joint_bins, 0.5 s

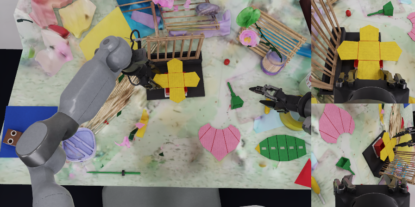R joints 38 -3 -98 100 -31 34 -10, 453 -335 180, 47 54 -70, 41 58 71, 77. L joints 0 -73 42 -53 -8 21 63, 574 -27 88, -2 -50 -86, -100 4 0, 55. Camera 124 37 1326, 28 -3 -96, -11 -99 0

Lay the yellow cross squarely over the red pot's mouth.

128 128 128 128 128 128 128 223 130 126 129 133 128 124 126 118
